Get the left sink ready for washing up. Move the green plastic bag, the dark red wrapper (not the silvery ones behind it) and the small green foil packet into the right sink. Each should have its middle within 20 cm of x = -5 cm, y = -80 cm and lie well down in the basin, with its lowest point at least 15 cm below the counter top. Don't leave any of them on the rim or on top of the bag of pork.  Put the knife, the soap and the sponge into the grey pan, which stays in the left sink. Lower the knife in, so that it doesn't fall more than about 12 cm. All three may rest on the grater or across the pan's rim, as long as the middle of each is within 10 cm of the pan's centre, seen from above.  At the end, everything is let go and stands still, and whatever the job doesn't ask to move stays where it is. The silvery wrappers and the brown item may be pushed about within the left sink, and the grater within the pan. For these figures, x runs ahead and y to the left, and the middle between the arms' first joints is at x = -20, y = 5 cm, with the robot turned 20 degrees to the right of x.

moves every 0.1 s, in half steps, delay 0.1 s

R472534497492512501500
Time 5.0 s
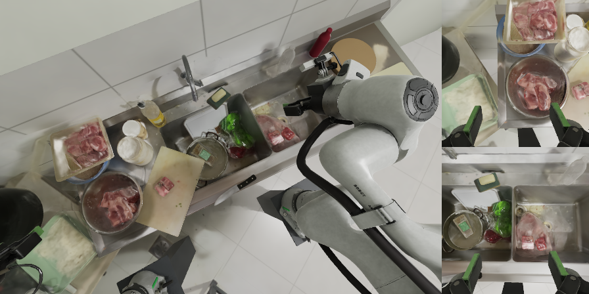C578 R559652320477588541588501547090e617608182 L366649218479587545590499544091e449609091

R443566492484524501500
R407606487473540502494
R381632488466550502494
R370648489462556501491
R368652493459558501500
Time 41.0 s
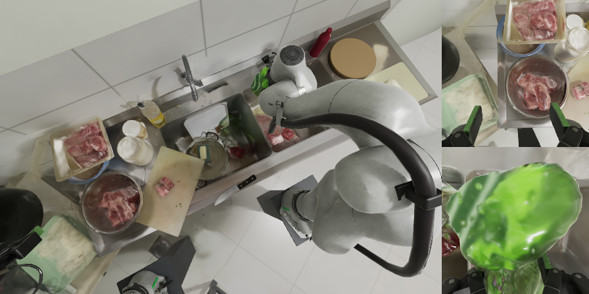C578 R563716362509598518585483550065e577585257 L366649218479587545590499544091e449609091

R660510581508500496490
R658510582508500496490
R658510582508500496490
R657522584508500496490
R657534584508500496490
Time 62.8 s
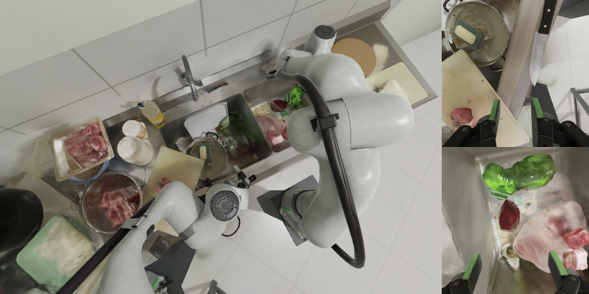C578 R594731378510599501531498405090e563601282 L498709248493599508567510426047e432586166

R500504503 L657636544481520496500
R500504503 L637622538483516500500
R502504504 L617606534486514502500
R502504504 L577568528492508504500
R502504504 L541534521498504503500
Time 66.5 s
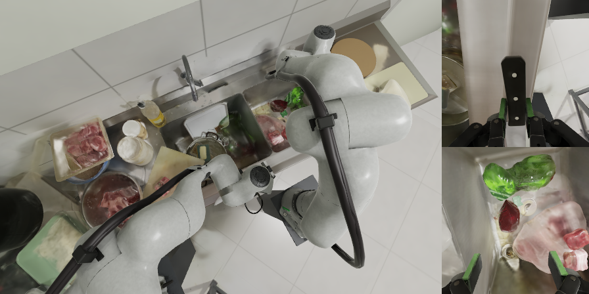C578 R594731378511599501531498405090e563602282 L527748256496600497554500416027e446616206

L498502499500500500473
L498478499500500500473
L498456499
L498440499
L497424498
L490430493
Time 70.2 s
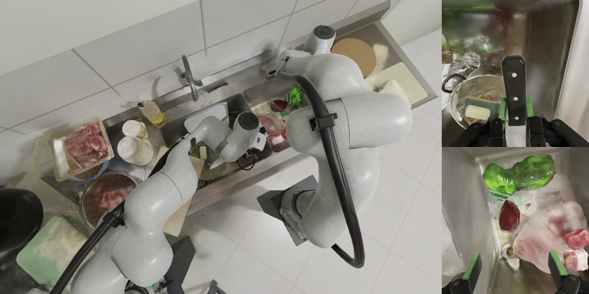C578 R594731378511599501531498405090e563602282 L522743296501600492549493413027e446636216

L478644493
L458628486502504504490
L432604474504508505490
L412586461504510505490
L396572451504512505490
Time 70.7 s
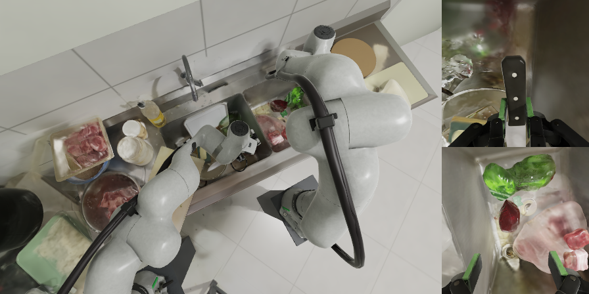C578 R594731378511599501531498405090e563602282 L517768295501599490548491413027e446649220

L388564445502512507490
L397552447502510507490
L412546454501510508490
L435542463502508507490
L453540472502508507490
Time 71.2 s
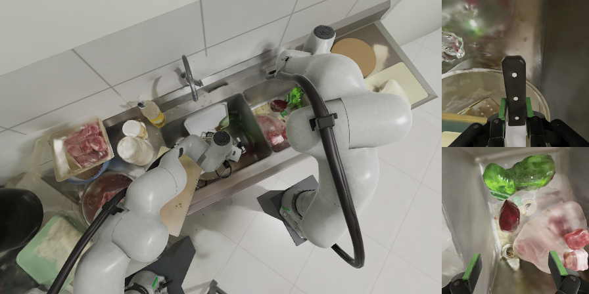C578 R594731378511599501531498405090e563602282 L501781289502599490545490411027e438647222

L470528480504506508490
L481516486502506507490
L487510490504506505490
L490506493504506505490
L490506493504506505490
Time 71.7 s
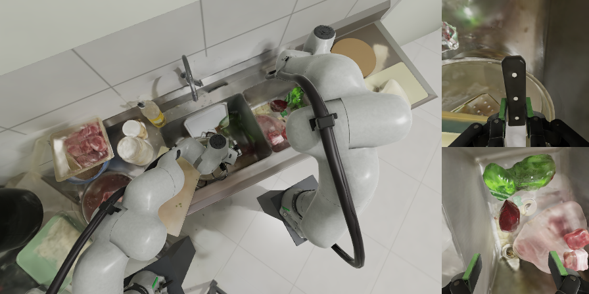C578 R594731378511599501531498405090e563602282 L498785287501599489545490411027e437647222

L489506492504506505490
L490506493504504505519
L492502494502500504519
L495500496502498504519
L497496500500498503513
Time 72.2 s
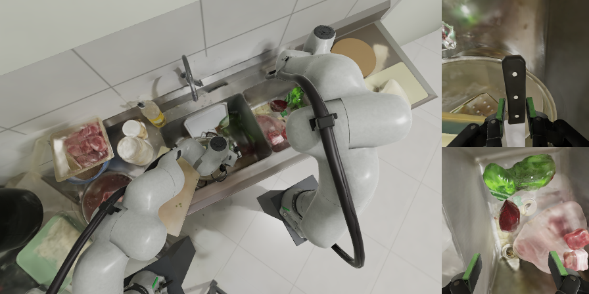C578 R594731378511599501531498405090e563602282 L497786286499600491542492410039e437647222

L499496502
hold
hold
hold
hold
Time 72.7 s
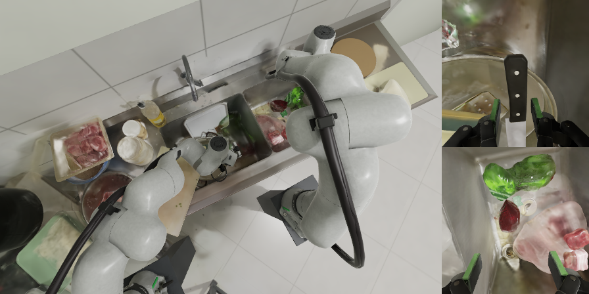C578 R594731378511599501531498405090e563602282 L496785286499600491543493410046e437646222

hold
hold
hold
hold
hold
hold
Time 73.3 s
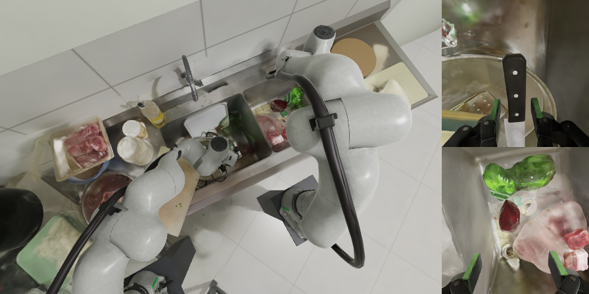C578 R594731378511599501531498405090e563602282 L496785286498600491542493410046e437646222

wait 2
L512462507
L524424511
L533374513
L537336511
L530316503498498499507
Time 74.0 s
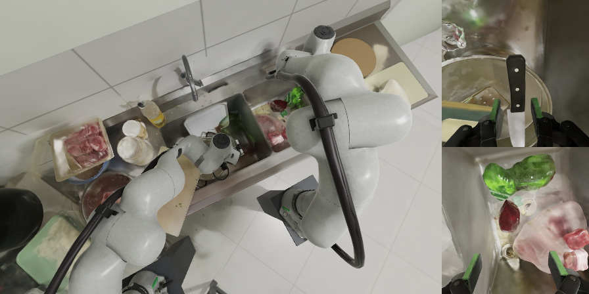C578 R594731378511599501531498405090e563602282 L499775288497600492542494410046e437640220

L520312493497498498507
L512316484497500498530
L507322480496500495524
L504348481495502494538
L502372484495502494526
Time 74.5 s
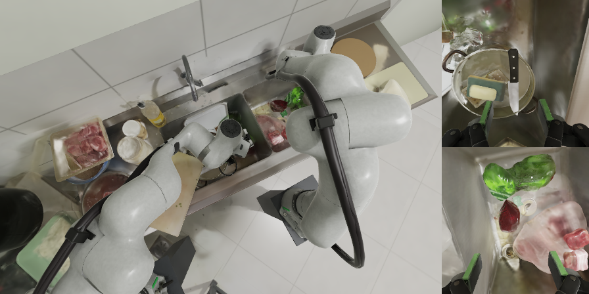C578 R594731378511599501531498405090e563602282 L504739290495600493544496410071e437622213

L501424486495502494514
L501468488493504492500
L502498487494504491500
L503512490493504490500
L506512492494504491500
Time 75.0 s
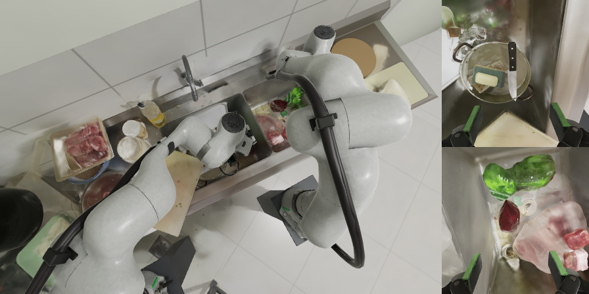C578 R594731378511599501531498405090e563602282 L503725289494600493544497410091e436615208

L508506496496504489500
L508504499497502490500
L508504503499500492500
L506504502
L506504502
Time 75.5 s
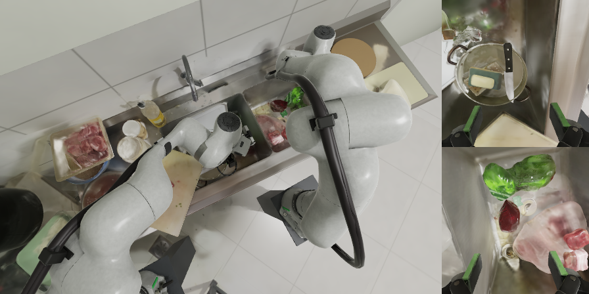C578 R594731378511599501531498405090e563602282 L503726288497600491543493410091e434614208

L506504502
L504504501
L503504502
L503502502
L500502503
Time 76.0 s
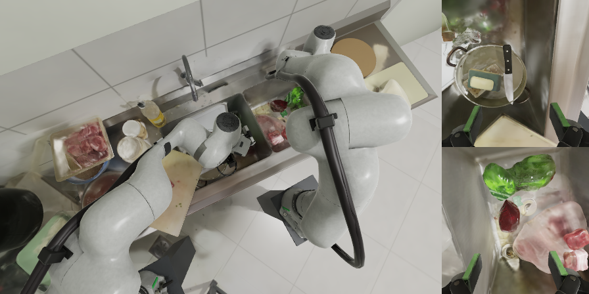C578 R594731378511599501531498405090e563602282 L504726288499600491543493410091e434614208

hold
hold
hold
hold
hold
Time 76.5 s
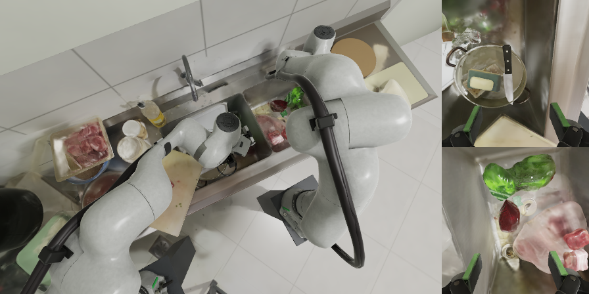C578 R594731378511599501531498405090e563602282 L504727288499600491543492410091e434615208

hold
hold
hold
hold
hold
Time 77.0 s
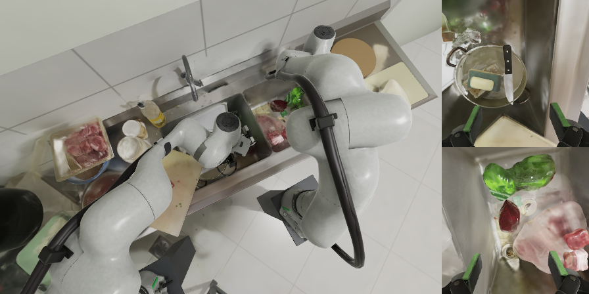C578 R594731378511599501531498405090e563602282 L504726288499600491543492410091e434615208

hold
hold
hold
hold
hold
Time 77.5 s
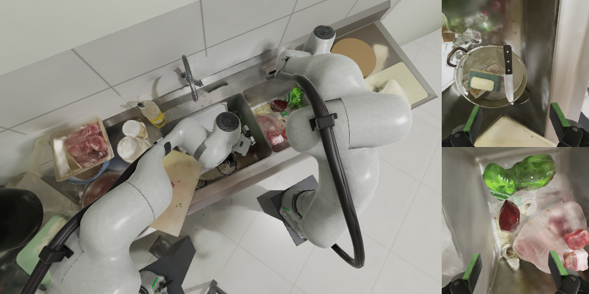C578 R594731378511599501531498405090e563602282 L504727288499600491543492410091e434615209

done
